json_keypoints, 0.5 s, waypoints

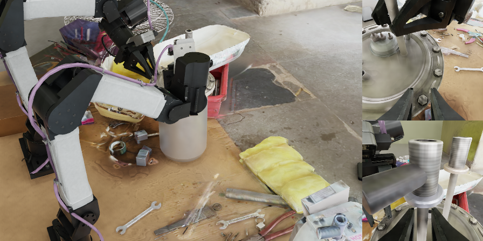R 356 30 298, 25 97 -5, 97 -25 5, 17. L 304 85 261, 29 -79 -54, -93 -36 3, 18. Camera -86 -905 859, 35 74 -58, 90 -44 0
{"right": {"points": [325.3, -85.9, 304.2, 337.8, 34.7, 297.6, 373.7, 25.4, 299.3]}, "left": {"points": [269.6, 180.7, 325.5, 286.8, 78.7, 261.9, 321.7, 92.3, 260.7]}}

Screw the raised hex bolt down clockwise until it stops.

{"right": {"points": [325.4, -86.0, 304.2, 346.3, 32.4, 298.0, 365.6, 27.4, 298.9]}, "left": {"points": [238.8, 160.3, 325.5, 298.0, 77.5, 259.3, 323.3, 104.4, 258.5]}}
